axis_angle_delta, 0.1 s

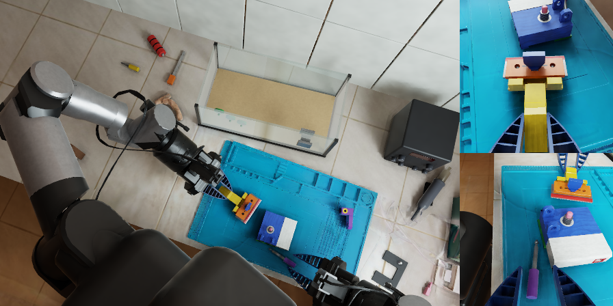R 228 -117 46, -11 84 -53, 98 20 10, 30. L 258 136 25, 6 -79 -61, -100 -8 0, 21. Camera 127 12 1055, 21 17 -96, 64 -77 0

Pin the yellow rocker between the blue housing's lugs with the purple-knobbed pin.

right position: -0.3 -1.0 -0.6; rotation: -0.17 0.70 -0.70 6.4; gripper: 3.0
left position: 0.0 0.0 0.0; gripper: 0.0
